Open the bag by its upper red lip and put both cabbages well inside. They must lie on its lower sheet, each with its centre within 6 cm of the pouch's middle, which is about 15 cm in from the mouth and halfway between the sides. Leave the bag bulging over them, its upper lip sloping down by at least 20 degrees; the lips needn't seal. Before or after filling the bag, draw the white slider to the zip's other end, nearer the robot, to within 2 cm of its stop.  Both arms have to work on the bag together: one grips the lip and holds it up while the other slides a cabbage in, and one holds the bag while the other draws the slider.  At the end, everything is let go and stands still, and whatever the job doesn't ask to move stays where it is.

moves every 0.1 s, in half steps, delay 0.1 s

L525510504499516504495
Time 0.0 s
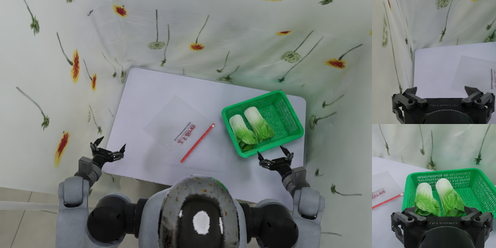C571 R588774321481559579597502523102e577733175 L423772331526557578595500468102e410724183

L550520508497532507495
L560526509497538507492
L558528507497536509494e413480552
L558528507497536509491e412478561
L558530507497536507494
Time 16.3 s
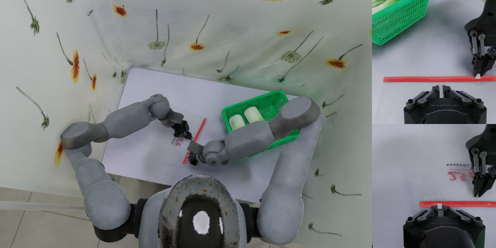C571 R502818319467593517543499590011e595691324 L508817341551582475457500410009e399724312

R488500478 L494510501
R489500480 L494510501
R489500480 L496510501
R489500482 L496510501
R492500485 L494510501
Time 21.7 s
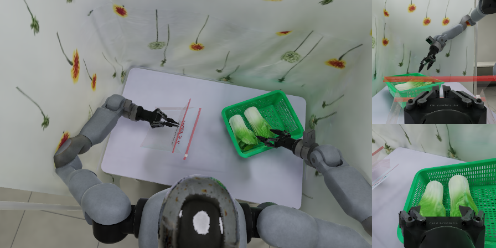C571 R589783340448566553584531544087e642688223 L492773345595499470470499405009e389730297

R528494510501506504500 L502494502
R522492509 L502492502e499490508
R520494509502504502500 L502494502e499488508
R515494508
R511494506500502502500
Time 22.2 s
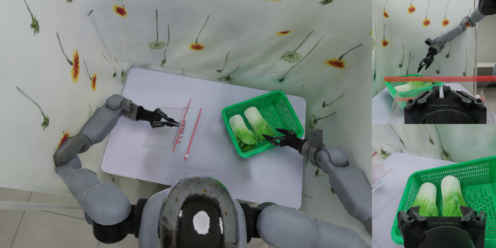C571 R595782341449565555585533541087e641689222 L493773345595498469469499405009e389729297

R511494508500502502500
R513494508500502502500
R509494507
R505494505
R499494506
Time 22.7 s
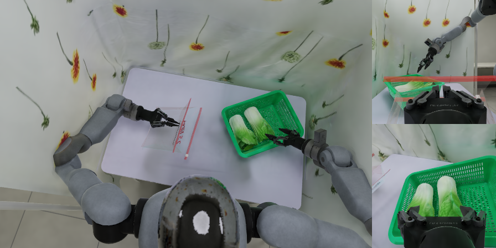C571 R597782342449565556586534539087e641689222 L493772346595498470470499405009e389729298

R497494505
R497494505
R499494504
R498496502
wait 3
R487518522
R477536544
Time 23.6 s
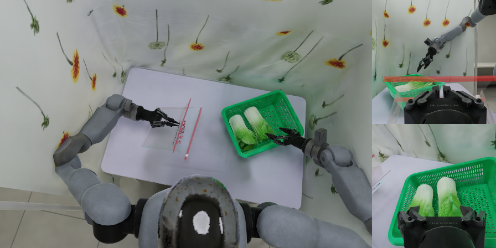C571 R596782344448564557585534539087e642688227 L493772346595498470470499405009e389728298

R475548547
R480554542
R482562537
R485560531
R491566518
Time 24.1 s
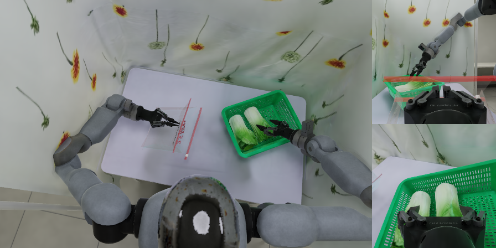C571 R589793357448564557585534540087e644685249 L493772346595498470470499405009e389728298

R496572511
R500580502e491524560
R502578502e490532552
R506548499498502500460
R504520497500502500460
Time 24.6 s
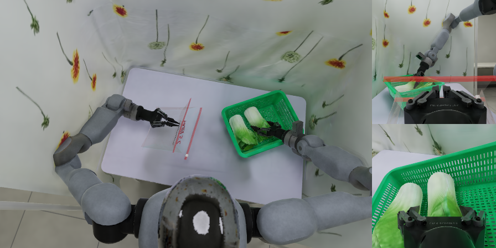C571 R588808359448564556585535540077e643688264 L493772346595498470470499405009e389728298

R506504499500502498460
R504504497500500498460
R504504497500500500460
R504504497500500500460
R504504497500500498460
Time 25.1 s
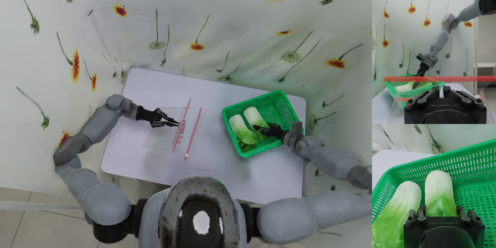C571 R588808360448564557585534539055e643688262 L493772346595498470470499405009e389728298

R503456495
R503410495
R501378504
R495372507
R493372507505490493490
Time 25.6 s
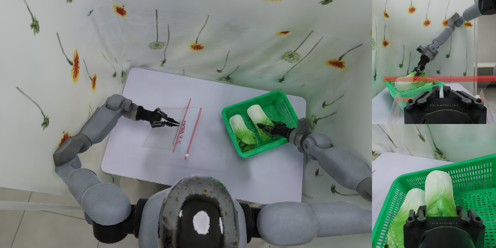C571 R590790357449566555586534538055e645685250 L493772346595498470470499405009e389728298

R493372507506478485490
R492412513507484491490
R496462515506496499490
R496496501
R498498498
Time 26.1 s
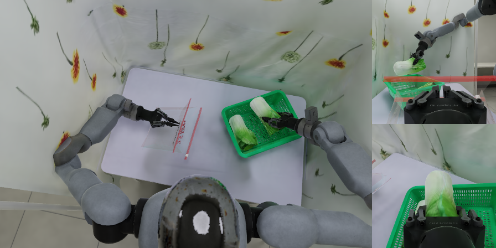C571 R590774358449569552584527547055e645685240 L493772346595498470470499405009e389728298

hold
R468496493501488494490
R439492485502476488490
R442488491503480491490
R444486491501480492490
R437490486500474486490
R442484491502478489490
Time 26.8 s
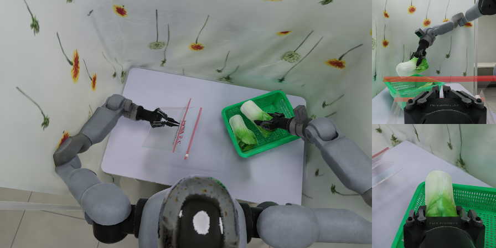C571 R576774354448575541576518563055e645684245 L493772346595498470470499405009e389728298

R442486491503478491490
R437490486502474488490
R444488489500478490490
R444488489500478490490
R437490488502474488490
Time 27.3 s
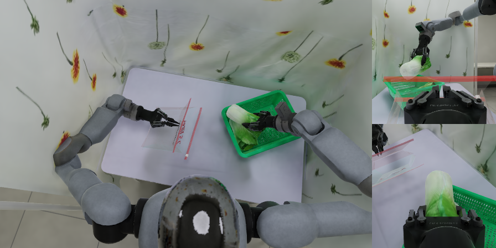C571 R563772351448580532564511576055e644681255 L493772346595498470470499405009e389728298

R444488489503478491490
R445490488502478489490
R437490486502474486490
R444486489502478489490
R446490490502478489490
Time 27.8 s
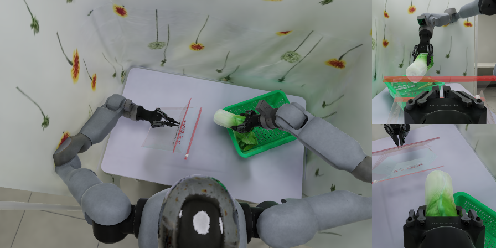C571 R548770347451584522548505588055e641676268 L493772346595498470470499405009e389728298

R438494490502474486490
R446492492502480489490
R449500500501484492490
R439510502501482492490
R448510502501486494490e458464569
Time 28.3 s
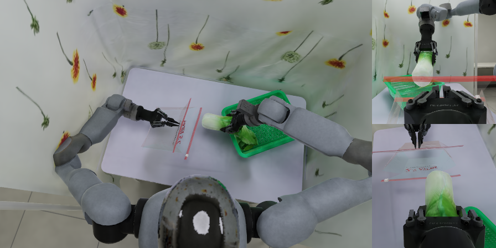C571 R534770346456589514532500595055e635672283 L493772346595498470470499405009e389728298

R453520508e457470564
R450530518
R448532514
R446536515
R443538521e442492566
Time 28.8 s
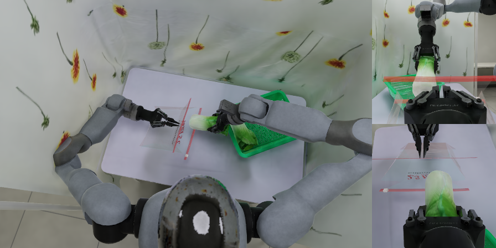C571 R522777349457589513530500595055e624669300 L493772346595498470470499405009e389728298

R446536519e439484562
R456540519
R451544522
R461534512
R458530515e446496541
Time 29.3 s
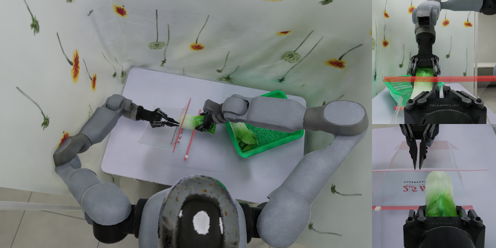C571 R509787352457589513529501596055e611670313 L493772346595498470470499405009e389728298

R453534520e436494545
R468530513
R474522512
R471518511e459500525
R467514511e455492523
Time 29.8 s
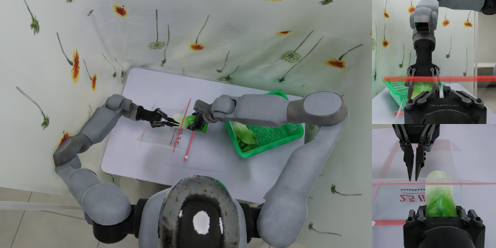C571 R500793355456589513530501595055e601671320 L493772346595498470470499405009e389728298

R483508511
R487506510
R487506508
R485506506e473492510
R485504506e473488510
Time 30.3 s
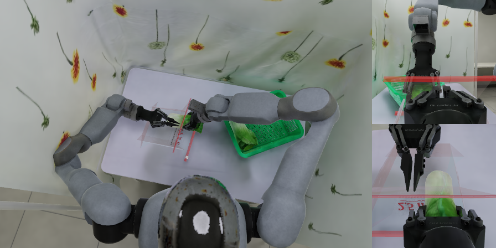C571 R496795357456589513530501595055e595671324 L493772346595498470470499405009e389728298

R489504508
R489504510
R487504508
R488504504
R492502503
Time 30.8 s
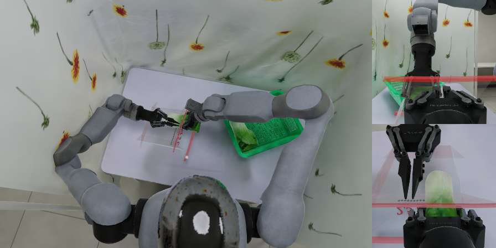C571 R494796358457589513530500596055e591670325 L493772346595498470470499405009e389728298

R496500503
R496498503
hold
R496498503
hold
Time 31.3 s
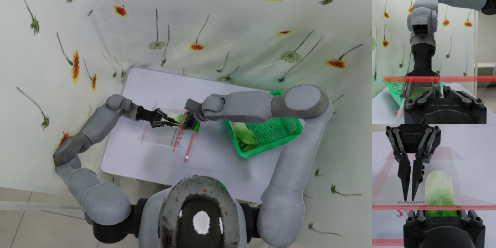C571 R493796358457589513530500596055e591671325 L493772346595498470470499405009e389728298

hold
hold
hold
hold
hold
R500500500500500500517
